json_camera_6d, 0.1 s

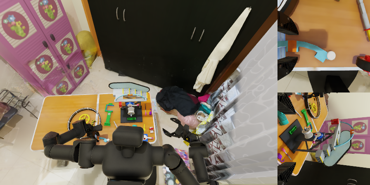R 219 251 1250, -74 -40 54, 64 -65 41, 105. L -396 441 1473, 25 62 74, 9 75 -65, 52. Camera 1521, 2 -52 -85
{"right": {"position": [0.219, 0.251, 1.250], "rotation": [-0.187, -0.649, -0.737, 0.643, -0.649, 0.408], "gripper": 0.105}, "left": {"position": [-0.396, 0.441, 1.473], "rotation": [0.963, -0.233, -0.136, 0.090, 0.752, -0.653], "gripper": 0.052}}

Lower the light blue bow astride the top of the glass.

{"right": {"position": [0.219, 0.251, 1.250], "rotation": [-0.188, -0.649, -0.737, 0.642, -0.649, 0.408], "gripper": 0.105}, "left": {"position": [-0.395, 0.445, 1.477], "rotation": [0.963, -0.234, -0.137, 0.089, 0.751, -0.654], "gripper": 0.051}}
